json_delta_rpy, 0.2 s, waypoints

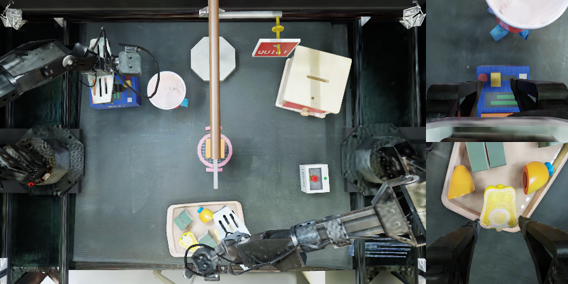R -183 -49 76, -6 12 -99, 87 49 1, 45. L 211 237 104, 1 -26 -97, -100 -7 1, 32. Camera 19 -3 861, 4 0 -100, 0 -100 0

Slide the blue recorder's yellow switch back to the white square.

{"right": {"position": {"x": 1.0, "y": -1.6, "z": -8.7}, "rotation": {"roll": -0.2, "pitch": 0.0, "yaw": -0.2}, "grip": 0.01}, "left": {"position": {"x": -1.3, "y": 1.4, "z": -11.3}, "rotation": {"roll": 0.1, "pitch": 0.2, "yaw": 0.0}, "grip": 0.52}}
